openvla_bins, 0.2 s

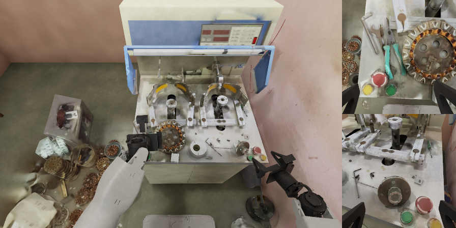R 389 181 709, -28 -55 79, 95 -26 16, 89. L -103 107 722, -1 -2 100, 100 -6 1, 89. Base. Head 0 58. Camera 831, 0 -53 -85

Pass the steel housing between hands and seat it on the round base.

128 130 130 124 128 128 252 128 128 128 128 128 128 253 128 128 128 128 128
